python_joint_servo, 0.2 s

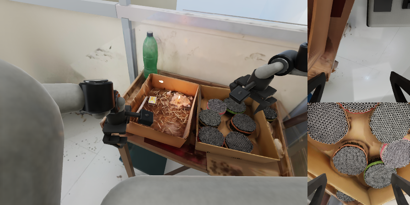R joints -60 74 -63 -110 -14 -6 -71, 450 -270 162, 0 0 -100, 84 54 0, 89. L joints -54 72 -75 -141 -6 58 -57, 345 173 120, -1 -1 -100, -100 0 1, 89. Torso joints 640. Base. Camera 64 60 572, 69 1 -72, 1 -100 0
right.servo_j([-1.042, 1.287, -1.107, -1.922, -0.242, -0.096, -1.248])
right.gripper.move(0.089)
left.servo_j([-0.938, 1.259, -1.305, -2.468, -0.097, 1.017, -0.990])
left.gripper.move(0.089)
torso.move(0.640)
base.move(0.000, 0.000, 0.000)

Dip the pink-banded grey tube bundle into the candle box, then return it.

base.move(0.007, -0.004, 0.019)
